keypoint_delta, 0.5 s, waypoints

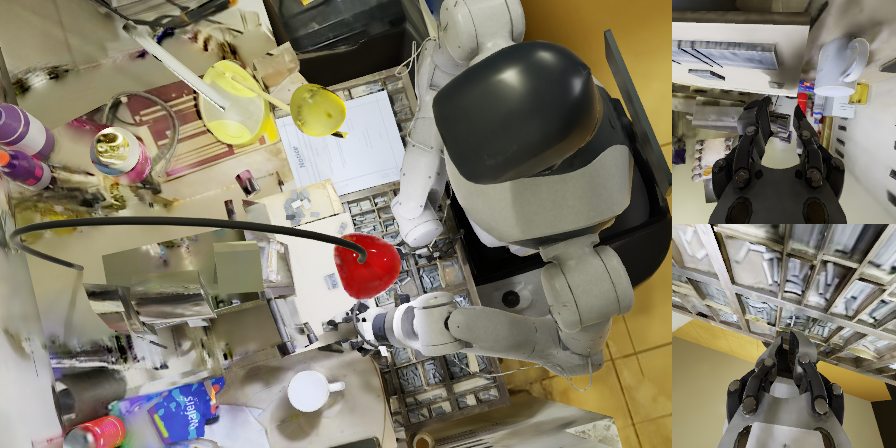R 205 1893 239, 18 97 -17, -43 23 87, 7. L 6 1646 49, -70 71 -3, 19 15 -97, 27. Camera 1805, 0 99 16, 100 0 0

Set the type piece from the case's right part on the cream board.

R507543493493506524497500517 L500500500499499504501501495
